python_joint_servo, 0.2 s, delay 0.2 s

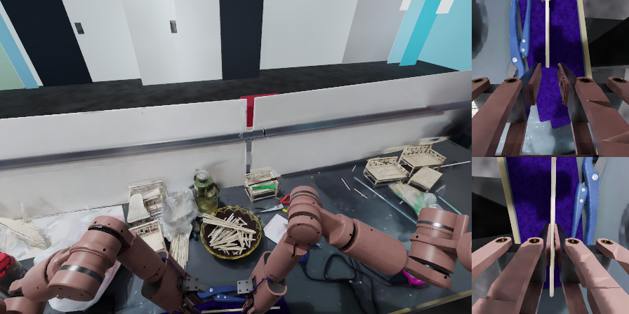R joints -45 93 42 -90 42 96 -18, 288 -21 74, -1 27 -96, 100 6 1, 3. L joints -108 -96 158 -128 -17 111 -9, 278 101 104, 2 -32 -95, -100 -6 0, 21. Torso joints 108. Base. Camera 55 2 716, 81 1 -59, 1 -100 0
right.servo_j([-0.792, 1.631, 0.730, -1.563, 0.741, 1.671, -0.321])
right.gripper.move(0.003)
left.servo_j([-1.886, -1.680, 2.766, -2.230, -0.290, 1.934, -0.155])
left.gripper.move(0.021)
torso.move(0.108)
base.move(0.000, 0.000, 0.000)

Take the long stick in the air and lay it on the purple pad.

right.servo_j([-0.831, 1.631, 0.705, -1.522, 0.710, 1.606, -0.347])
right.gripper.move(0.000)
left.servo_j([-1.841, -1.727, 2.726, -2.252, -0.248, 2.001, -0.095])
